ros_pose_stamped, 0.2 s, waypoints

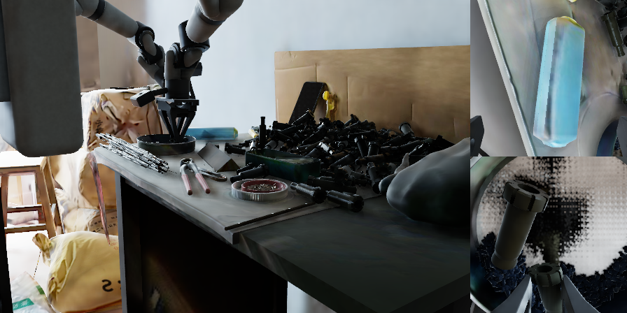R 335 211 35, -4 -1 -100, 1 100 -1, 20. L 471 383 88, 30 -68 -67, -34 -73 59, 89. Camera -178 -750 210, 57 80 -20, 82 -58 0
right_pose: {position: {x: 0.3346, y: 0.2112, z: 0.0352}, orientation: {x: -0.006, y: -1.000, z: 0.007, w: 0.022}}
right_gripper: {position: 0.0197}
left_pose: {position: {x: 0.4711, y: 0.3831, z: 0.0879}, orientation: {x: 0.907, y: -0.106, z: 0.209, w: 0.350}}
left_gripper: {position: 0.0893}

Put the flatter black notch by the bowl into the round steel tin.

right_pose: {position: {x: 0.3326, y: 0.2114, z: 0.0302}, orientation: {x: -0.001, y: -1.000, z: 0.005, w: 0.025}}
right_gripper: {position: 0.0000}
